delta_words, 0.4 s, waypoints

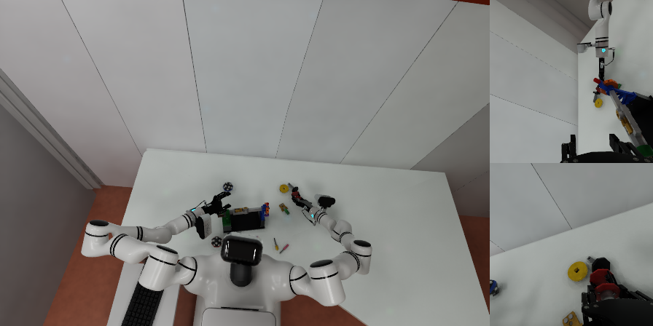R 310 1390 609, -38 59 71, 88 46 9, 42. L -46 1174 505, 72 37 58, 2 83 -55, 55. Camera 1423, 2 86 51, 100 -3 0

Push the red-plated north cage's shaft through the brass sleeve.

R right 0 tipaway 0 close 42 L right 15 down 3 away 4 tipaway 18 cw 9 tipleft 15 open 2
